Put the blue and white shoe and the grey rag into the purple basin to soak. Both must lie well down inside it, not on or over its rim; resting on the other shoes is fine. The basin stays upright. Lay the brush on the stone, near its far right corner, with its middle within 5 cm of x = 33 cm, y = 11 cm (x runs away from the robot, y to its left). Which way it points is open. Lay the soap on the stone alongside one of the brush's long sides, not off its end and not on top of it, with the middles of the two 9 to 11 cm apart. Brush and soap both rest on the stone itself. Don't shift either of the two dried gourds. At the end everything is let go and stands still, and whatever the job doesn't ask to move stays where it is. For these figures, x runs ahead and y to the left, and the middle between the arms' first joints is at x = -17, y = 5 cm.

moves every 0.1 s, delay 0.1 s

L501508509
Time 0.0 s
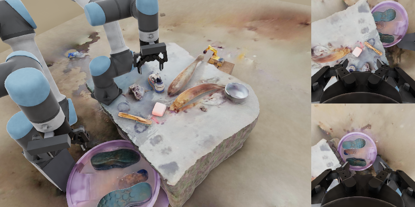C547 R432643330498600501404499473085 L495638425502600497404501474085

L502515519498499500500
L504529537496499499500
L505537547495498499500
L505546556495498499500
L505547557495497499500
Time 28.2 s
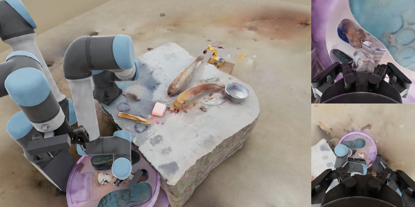C547 R432643330498600501404499473085 L459757360490594532448522418024

L500505500500500500540
L500501501500500500540
L500501501500500500540
L500501501500500500537
L500501501500500500524
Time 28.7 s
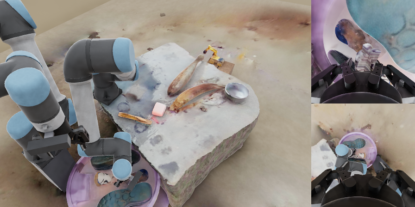C547 R432643330498600501404499473085 L459758360490594532448522418067

L500501501500500500512
hold
hold
hold
hold
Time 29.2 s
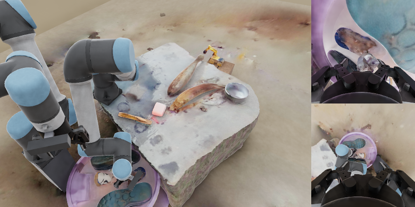C547 R432643330498600501404499473085 L459759360490594532448522418085

hold
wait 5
L501487498
L502475497
L503452494
L504439492
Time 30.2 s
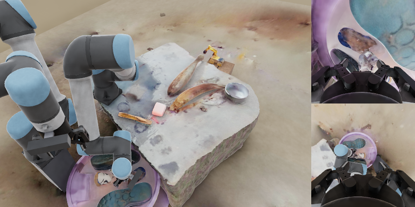C547 R432643330498600501404499473085 L459754360489594532448522418085

L505426490
L506424489
L507423494497499499494
L507423498495497498494
L509425513493495497491
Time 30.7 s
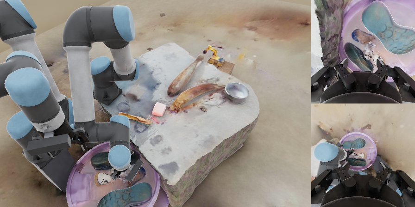C547 R432643330498600501404499473085 L461723357490594531448522417082

L510428523492495497500
L512441542491495496493
L512452552491495496500
L512470564491494496494
L512480568491494497500
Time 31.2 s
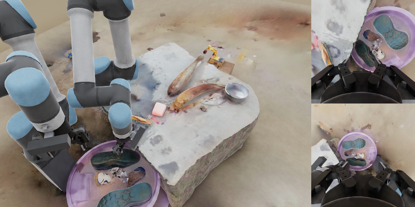C547 R432643330498600501404499473085 L466695376493598518456513411071

L512492572491494496494
L512495572492495496500
L511500571492495496493
L510501569492495497500
L508510557492495497500
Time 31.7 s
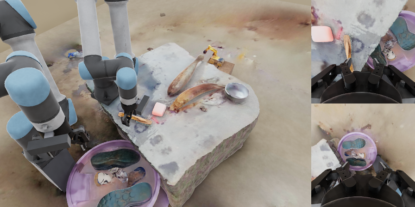C547 R432643330498600501404499473085 L471694405497600507464506407063

L507516546494496497500
L505520524496498498500
L503519511
L501512501
L500505501
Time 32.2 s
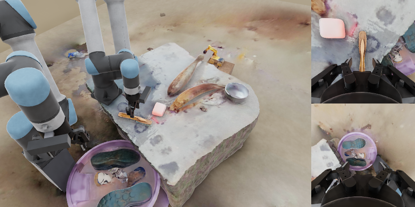C547 R432643330498600501404499473085 L473702420500600500467500405061

hold
hold
hold
hold
hold
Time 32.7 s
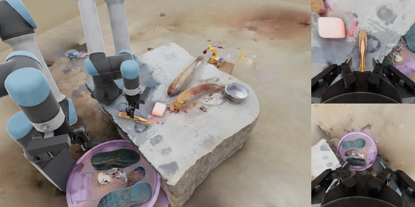C547 R432643330498600501404499473085 L473702420500600500467500405061

hold
hold
hold
hold
hold
